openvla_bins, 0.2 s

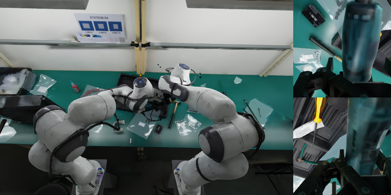R 105 30 1123, -30 58 75, 41 79 -45, 54. L 54 44 1099, 25 36 90, -42 -80 44, 88. Camera 1189, 2 -50 -87

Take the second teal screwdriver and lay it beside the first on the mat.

150 122 132 128 130 132 41 117 123 109 128 127 128 255
